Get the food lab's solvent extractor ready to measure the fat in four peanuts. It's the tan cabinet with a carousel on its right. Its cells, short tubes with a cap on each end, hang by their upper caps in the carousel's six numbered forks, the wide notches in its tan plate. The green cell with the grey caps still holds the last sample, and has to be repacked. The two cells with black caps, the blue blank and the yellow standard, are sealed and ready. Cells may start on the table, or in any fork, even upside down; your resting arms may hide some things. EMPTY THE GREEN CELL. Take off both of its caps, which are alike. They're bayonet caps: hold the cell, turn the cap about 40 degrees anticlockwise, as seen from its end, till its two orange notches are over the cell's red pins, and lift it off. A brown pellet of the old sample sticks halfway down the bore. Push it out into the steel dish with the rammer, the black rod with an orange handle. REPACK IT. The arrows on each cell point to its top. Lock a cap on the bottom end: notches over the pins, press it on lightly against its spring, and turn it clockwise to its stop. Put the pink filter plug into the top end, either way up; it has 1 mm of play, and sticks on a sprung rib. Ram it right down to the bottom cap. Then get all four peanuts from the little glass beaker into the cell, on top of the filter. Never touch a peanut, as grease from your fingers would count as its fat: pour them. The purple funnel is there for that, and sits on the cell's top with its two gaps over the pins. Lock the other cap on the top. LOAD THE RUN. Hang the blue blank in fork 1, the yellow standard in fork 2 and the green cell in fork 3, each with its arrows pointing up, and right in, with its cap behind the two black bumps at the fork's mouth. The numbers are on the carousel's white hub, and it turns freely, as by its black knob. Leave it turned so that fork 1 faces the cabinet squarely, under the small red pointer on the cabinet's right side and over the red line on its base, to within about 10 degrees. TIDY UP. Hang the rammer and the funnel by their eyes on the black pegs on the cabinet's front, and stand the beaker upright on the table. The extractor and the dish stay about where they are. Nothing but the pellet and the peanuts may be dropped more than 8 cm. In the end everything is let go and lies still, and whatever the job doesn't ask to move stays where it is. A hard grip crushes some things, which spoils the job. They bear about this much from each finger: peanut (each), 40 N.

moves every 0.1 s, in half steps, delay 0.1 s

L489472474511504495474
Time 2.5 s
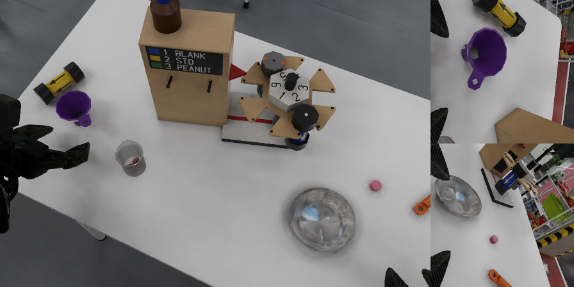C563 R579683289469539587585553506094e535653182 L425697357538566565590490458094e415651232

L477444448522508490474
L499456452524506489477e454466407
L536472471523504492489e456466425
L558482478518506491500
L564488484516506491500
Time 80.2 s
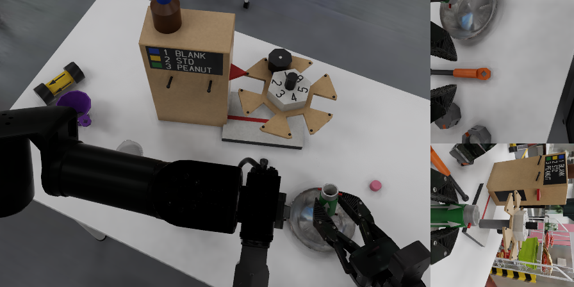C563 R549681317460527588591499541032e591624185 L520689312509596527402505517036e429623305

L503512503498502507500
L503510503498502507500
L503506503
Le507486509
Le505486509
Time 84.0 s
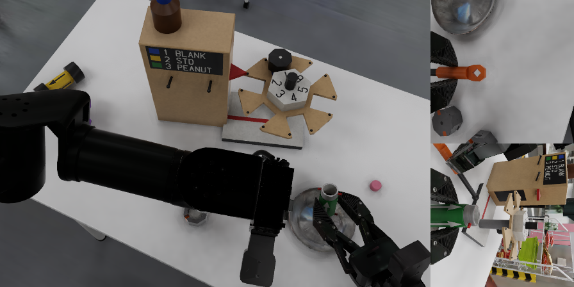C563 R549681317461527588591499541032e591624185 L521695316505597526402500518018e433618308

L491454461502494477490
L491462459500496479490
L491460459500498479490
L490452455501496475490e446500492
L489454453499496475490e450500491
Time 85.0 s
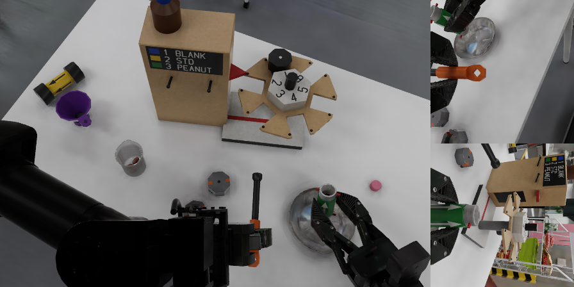C563 R548681317460527588591499541032e591624184 L517672295542586530409541510018e410622302

L496462476500496479490
L505464495499498480490
L517446510497496468490
L521442532497494466490
L527448544496496470490
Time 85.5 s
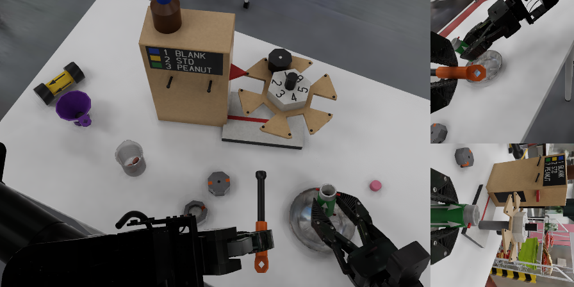C563 R548681317460527588591499541032e591624184 L520660294563572529423564507018e400620299

L523458546498496478490
L523456547500496477490
L529454552499496473490e478488494
L526458555497496476490
L528460555497496476490
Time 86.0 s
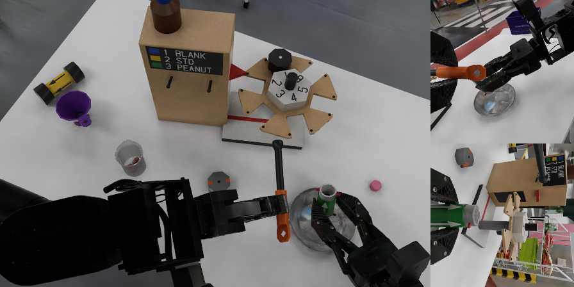C563 R548681317460527588591499541032e591624184 L527650304577557528440580502018e394616298

L530454556499496475490
L526458551498498478490
L527456553497498476490
L529454559497496474490
L522464548499496482490
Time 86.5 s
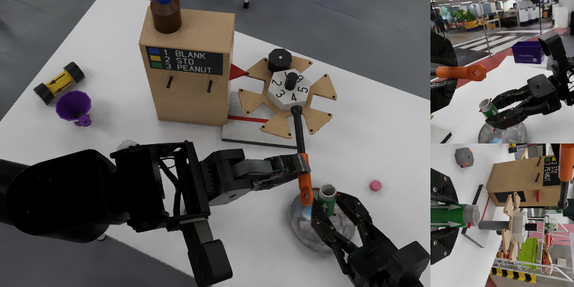C563 R548681317460527588591499541032e591624184 L535640317587540528459591499018e393616297

L509480525463482479490
L504490505426468473490e512552470
L502492499415464470490e519570457
L502488499412462468490
L499486504413462470490
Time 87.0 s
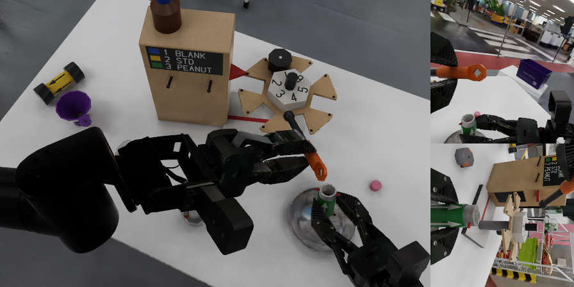C563 R548681317460527588591499541032e591624184 L536640319588538529487577438018e398627290

L501484504415462470490
L500486508415462470490
L500486506412462468490
L496486509412460468490
L496486509414458468490
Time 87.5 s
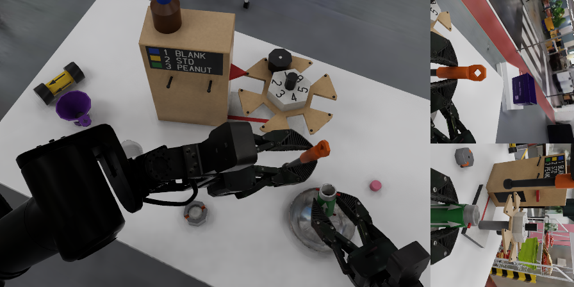C563 R548681317460527588591499541032e591624184 L537639318588539527527507404018e415647271

L517492516449476473490
L532496518483494478490
L529512515494500487490
L516508506496500495490e482498511
L514504505498500494490e478496518
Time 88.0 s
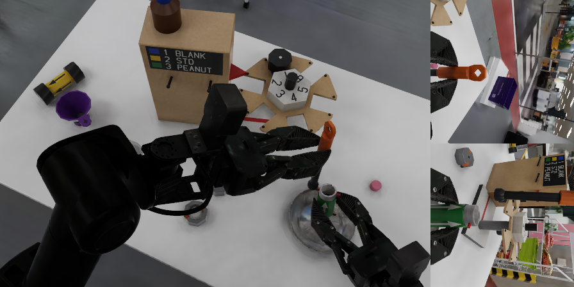C563 R548681317460527588591499541032e591624184 L543639320591530527534478409018e430653257

L513502511500500494490
L514508506498500494490
L512506505498500494490
L511504503e480494518
L511502503499502496490e476494525
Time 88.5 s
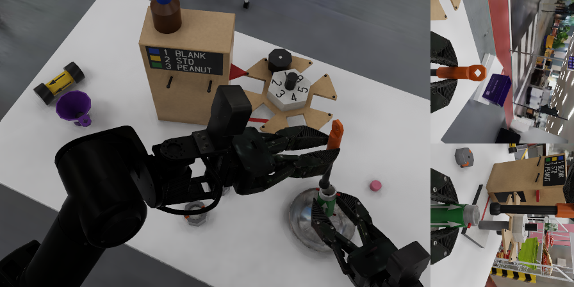C563 R548681317460527588591499541032e591624184 L547640322593525527533475409018e427653259

L508502508499502496490
L510504506499500496490
L507498502e489496511
Le487496512
L497500505
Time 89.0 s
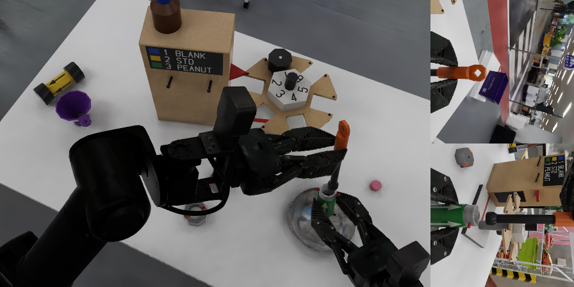C563 R548681317460527588591499541032e591624184 L548640322594523526532474409018e425652262

L499498504
L499498504
L499498502
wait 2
L496500499
L491502496504500499490
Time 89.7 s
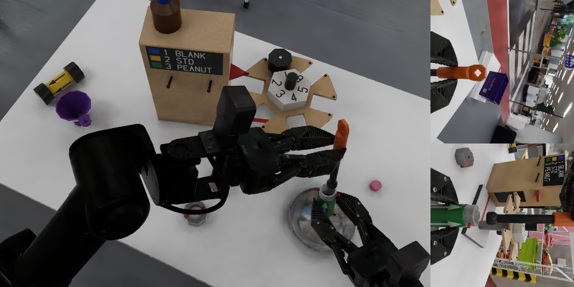C563 R548681317460527588591499541032e591624184 L548640323594523527532475409018e423652262

L493502496e476496504
L498506494e485496506
L501512496
L503516495
L502520493
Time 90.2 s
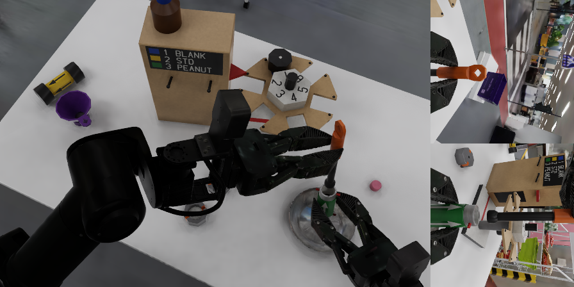C563 R548681317460527588591499541032e591624184 L547641322594522527532476408018e420651263

L502514493e484494511
L501514496e481494514
L501516496
L503516495
L503516495
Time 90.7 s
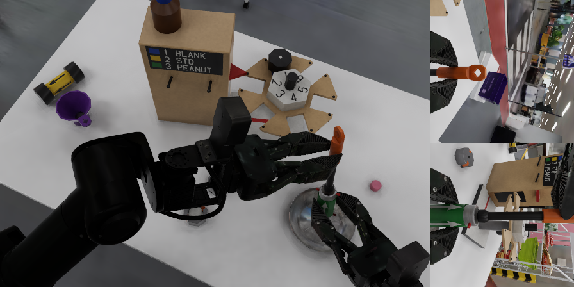C563 R548681317460527588591499541032e591624184 L548644322594522527532476408018e417650264

L501512496
L500506494e491496505
L499504496e491496507
L499504498
hold
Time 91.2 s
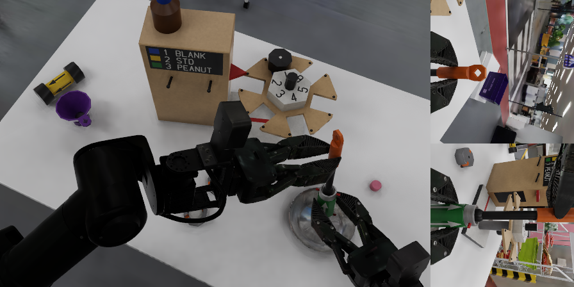C563 R548681317460527588591499541032e591624184 L548645321594522527532476408018e416650263

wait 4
L503520497
L504538493
L504554484
L504552484
L501532489
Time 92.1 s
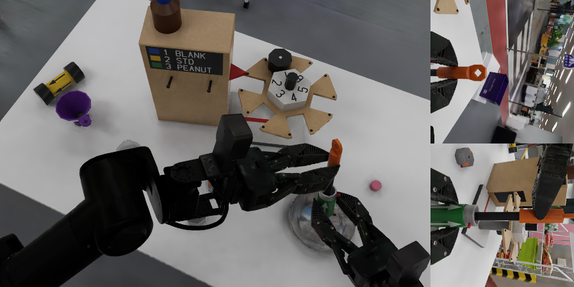C563 R548681317460527588591499541032e591624184 L549653320594521527532476408018e415651261

L502532491
L502532493
L501538489e491498498
L500524492e491496505
L498522494
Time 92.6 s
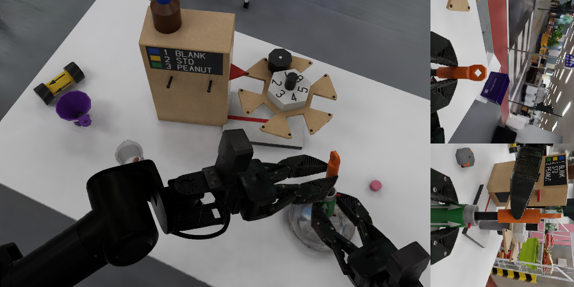C563 R548681317460527588591499541032e591624184 L549659318594522527532476408018e414651260

L501518498
L501520496
L500520494
L501516496
L501516496
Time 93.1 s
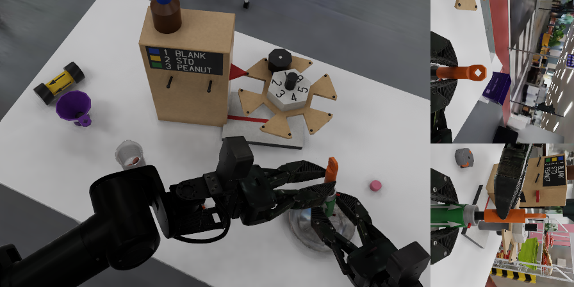C563 R548681317460527588591499541032e591624184 L550663317594522527532476408018e413651259

L501514496
L499508498
L500504500
hold
hold
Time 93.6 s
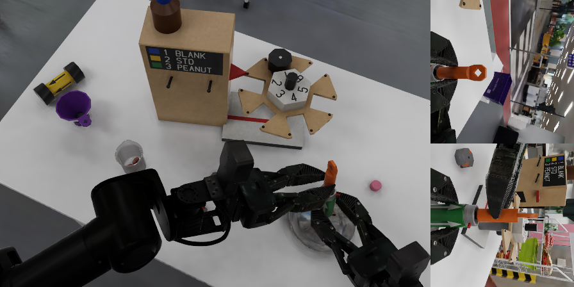C563 R548681317460526588591499541032e591624184 L550664317594522527532476408018e413651260

L496472507
L494442514
L490416525
L490414524
L490416524
L492414523
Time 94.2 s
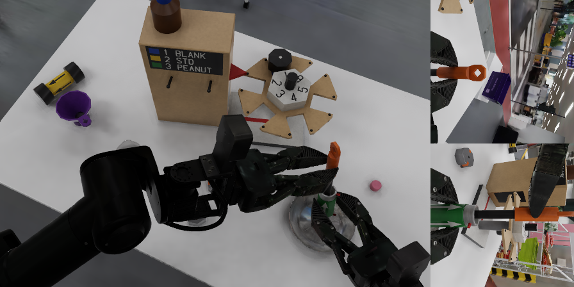C563 R548681317460527588591499541032e591624184 L548649320594524526532475408018e414649265

L475424515504500505490
L458434505506498513490
L441452498508498521490
L435464489508498523490
L460478497546512525490
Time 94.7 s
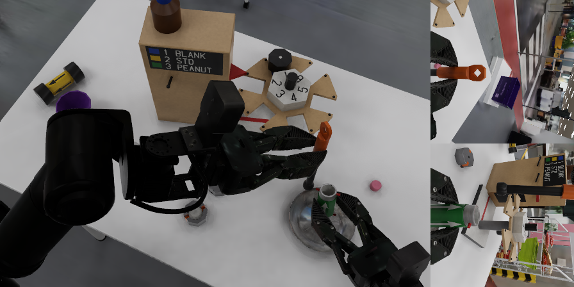C563 R548681317460527588591499541032e591624184 L536637320589537528536483408018e413644275

L490482503584532527490
L497504490594540534490
L499510488593540535490
L500512485591542535490
L499510488590540533490
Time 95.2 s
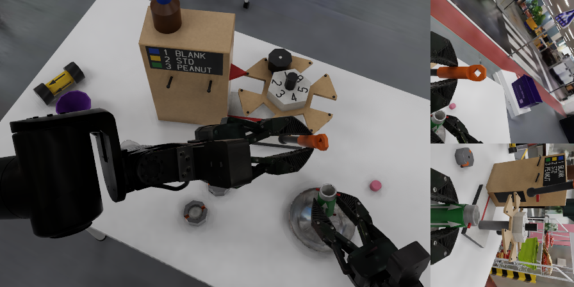C563 R548681317460527588591499541032e591624184 L535634321588536530501563423018e397624294

L498510492592540533490
L498512492592540533490
L482532478553524533490
L468550459515508531490
L479530460503502518490e501508498
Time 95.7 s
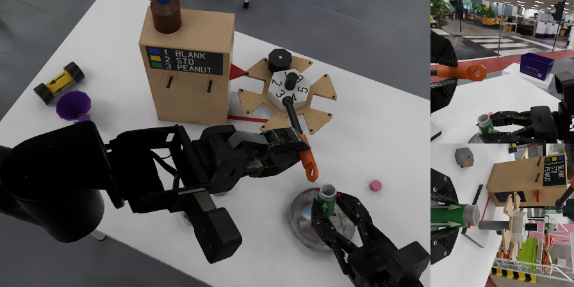C563 R548681317460527588591499541032e591624184 L532639317585544529463589474018e393609302

L477530463503502520490e505512496
L472542452501502527490
L476538451500504523490
L476536451502504522490
L468542453505502526490
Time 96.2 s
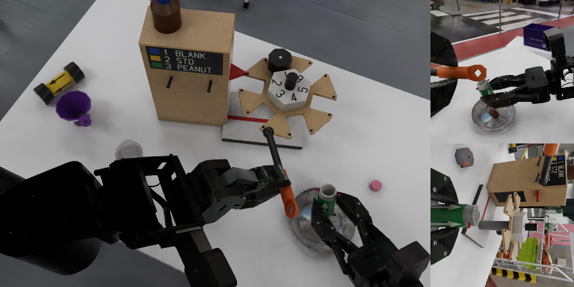C563 R548681317460527588591499541032e591624184 L524648308574560531445580476018e396612302

L475538449502504522490
L474542451501504525490
L471544454503504526490e534526501
L478538458502504522490e529526498
L479548470501504527490
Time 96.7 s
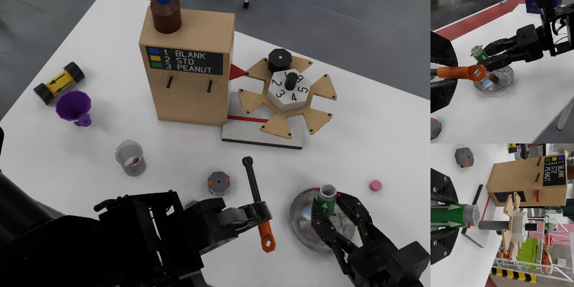C563 R548681317460527588591499541032e591624184 L517659297560574531428567480018e404615305

L480556479501506533490
L488560503502506537490
L498560523502506537490
L508552543500506531490
L515544554499506527490
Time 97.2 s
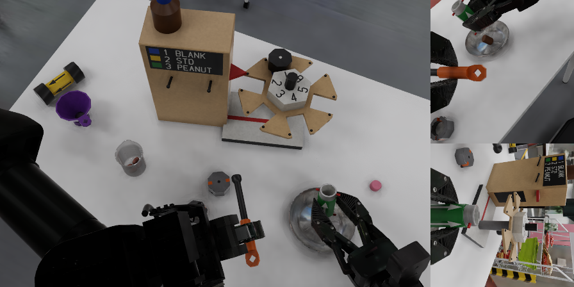C563 R548681317460527588591499541032e591624184 L514675298535590528410540485018e415616308

L516532552501504520490
L516532550500504521490
L512542551499506525490
L514534552500504523490
L514536550500504523490
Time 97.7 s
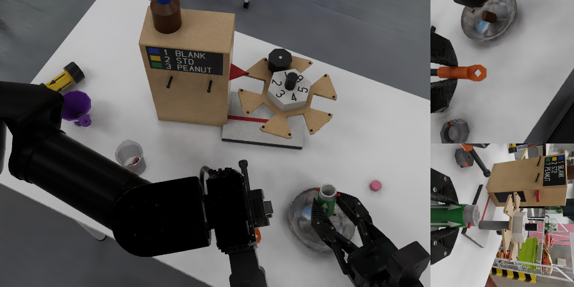C563 R548681317460527588591499541032e591624184 L516685309518595526403521489018e424613311

L514538552499504525490
L512536551500502523490
L510534537500502516490
L504536522499502511490
L504532513500502506490
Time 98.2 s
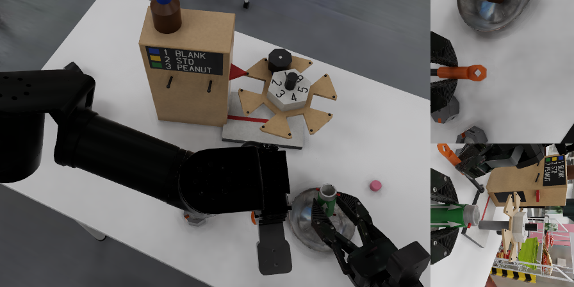C563 R548681317460527588591499541032e591624184 L519695320500597524400502492018e436611312

L503526510500502506490
L501516502
L500514500
L501516498
L501518496
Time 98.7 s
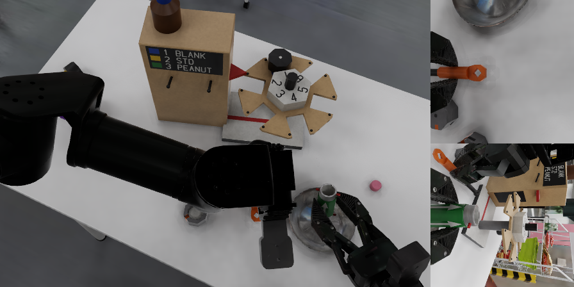C563 R548681317460527588591499541032e591624184 L519700322498597524400500493018e439612311

L501514496
L499514498
L499514498
L499512498
L501508496
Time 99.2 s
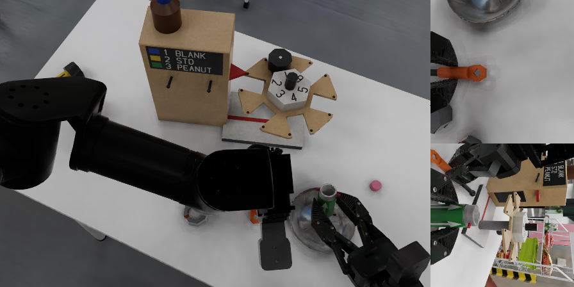C563 R548681317460527588591499541032e591624184 L519702322498597524400500493018e439613311

L501506496
L501504496
L501504496
L501502496
L501502496
L499502496
L499502496
L499502496
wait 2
L499500498500500500519
L500500500500500500519
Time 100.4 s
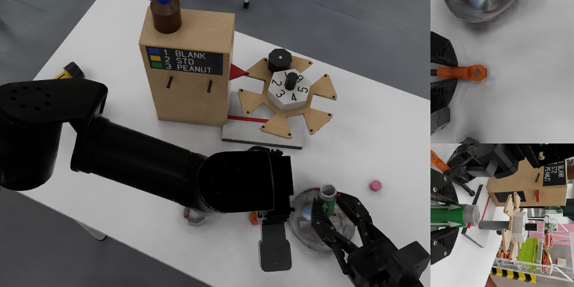C563 R548681317460527588591499541032e591624184 L519703321498597524400499493020e440613310

L501498502500498500516
L501498504500498500507
L501498504
hold
hold
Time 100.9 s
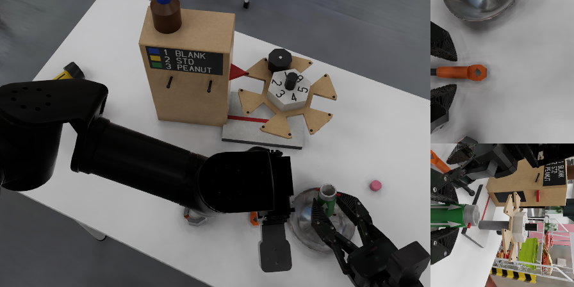C563 R548681317460527588591499541032e591624184 L519703322498597524400499493036e438613311

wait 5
L500460494
L503420487
L497418482505498488528
L483436476508496477528
L464474466509496473521
L459500464510496468509
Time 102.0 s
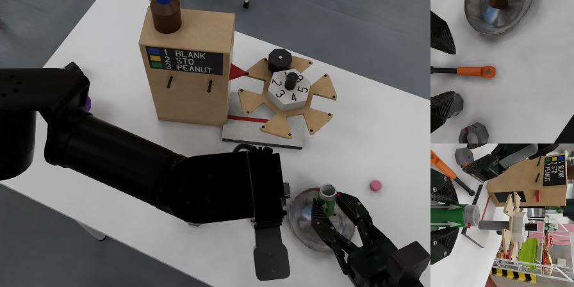C563 R548681317460527588591499541032e591624184 L517687317510595530401514490062e429611311

L451516458508494469500
L451516458508494469500
L453516459508494469500
L451516458508494469500
L451516458508494469500
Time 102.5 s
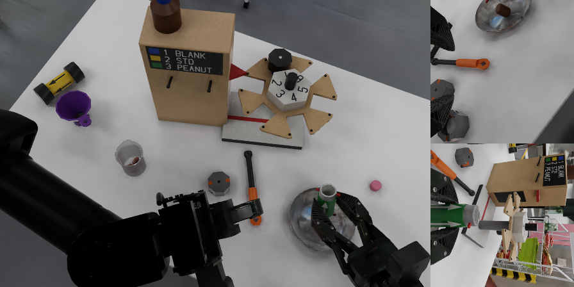C563 R548681317460527588591499541032e591624184 L507688310537584541411545488064e408618304

L451518458506494469500
L451518458506492469500
L450518460508492469500
L451518459507494471500
L451518464505494474500
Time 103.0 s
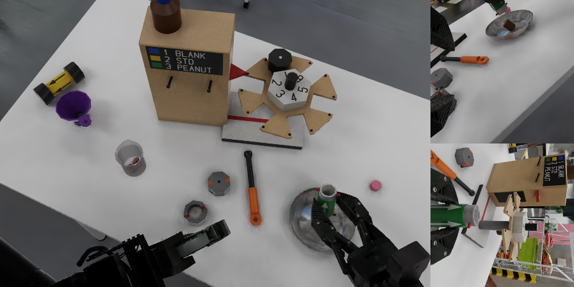C563 R548681317460527588591499541032e591624184 L498690301558564550431571488064e392623291

L468514476481472468500e465520447
L482514486454452461500e472524445
L501496498445444453500
L501494502445444453500
L498492507445442451500
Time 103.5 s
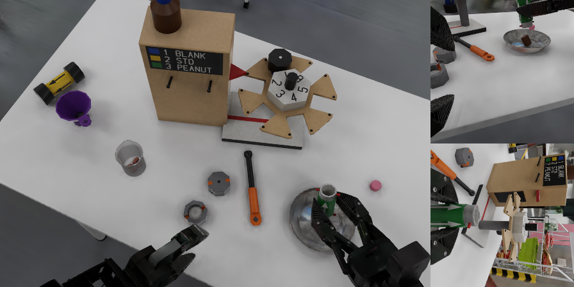C563 R548681317460527588591499541032e591624184 L494693297560561551470577443064e383627276

L494490510444438449500e456510402
L494492514445438451500e464510392
L492494515445440453500
L489498513448442454500
L489500511448442456500
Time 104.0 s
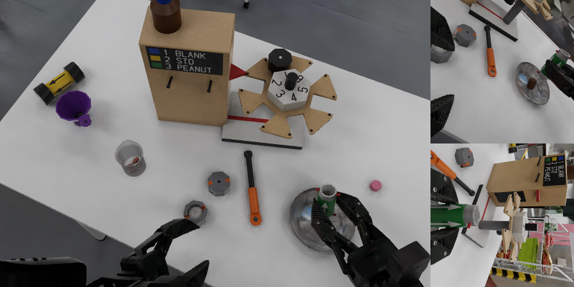C563 R548681317460527588591499541032e591624184 L495691297561560551537536414064e375629254

L478508518470466465500
L468510527494490472500
L457524526504498476500
L457524524504498476500e480474479
L468522513501500487500
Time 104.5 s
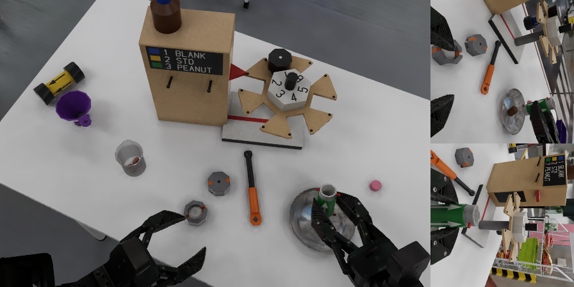C563 R548681317460527588591499541032e591624184 L489692303571546554556510418064e371625242

L475516513501500489500
L481508515503500482500
L475516513502498485500
L482514509499498490500
L486510508500500492500
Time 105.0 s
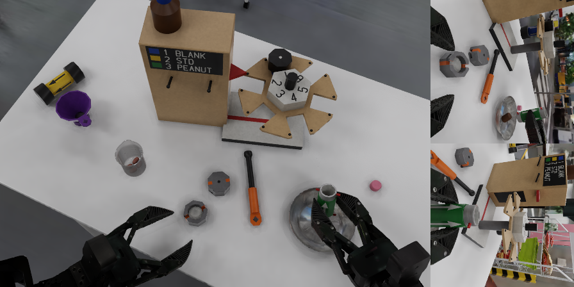C563 R548681317460527588591499541032e591624184 L485695306576537554557505418064e370624239

L490504509502500491500
L488506510502498491500
L490506509502500491500
L490506509500500492500
L492504508500500494500
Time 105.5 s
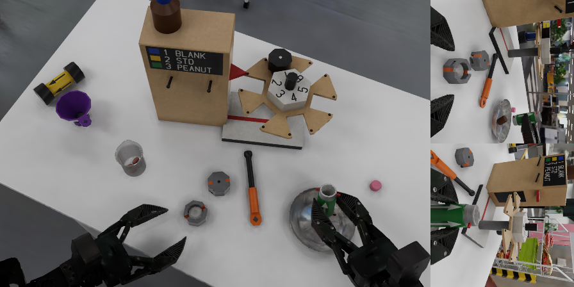C563 R548681317460527588591499541032e591624184 L482696308579529555557501418064e372626238

L495504504
hold
hold
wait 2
L519512509
L533524516
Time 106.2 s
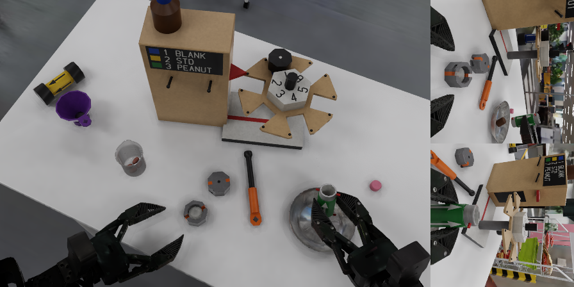C563 R548681317460527588591499541032e591624184 L482697310579528555557500418064e374628238

L534524518
L524518512500498500500
L520512511
L519510509
L515508510
